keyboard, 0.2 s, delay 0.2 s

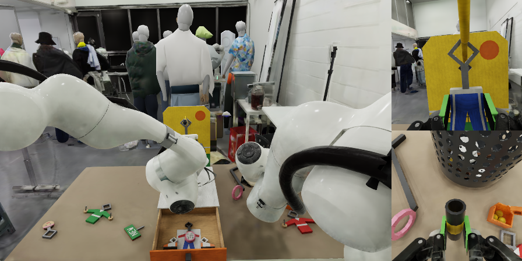R 244 530 801, 29 72 63, 93 -6 -37, 27. L -44 362 881, -3 -20 98, 100 0 3, 49. Camera 611, -1 34 94, 100 2 0

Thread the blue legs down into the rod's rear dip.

R> d6 f4 w4 i10 q2 l2 x27 L> f11 w15 x40
